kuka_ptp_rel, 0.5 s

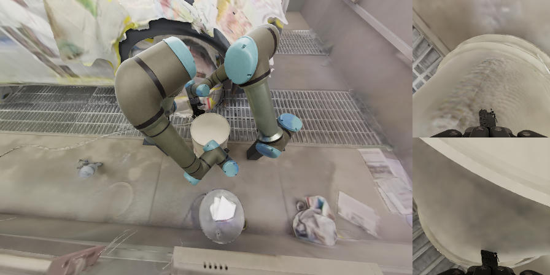R joints 140 -51 100 -114 -80 1, 177 101 331, -42 -21 -88, -70 69 17, 0. L joints 320 -57 116 -125 -71 177, -90 -61 328, 50 10 -86, -68 66 -32, 0. Camera -352 5 1147, 43 4 -90, 5 -100 -2

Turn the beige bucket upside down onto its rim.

R: PTP_REL {A1 1.63, A2 2.80, A3 -4.80, A4 2.08, A5 -0.98, A6 -0.98}
R: GRIP(0.0)
L: PTP_REL {A1 1.13, A2 0.33, A3 1.25, A4 -0.99, A5 -0.59, A6 -1.66}
L: GRIP(0.3)
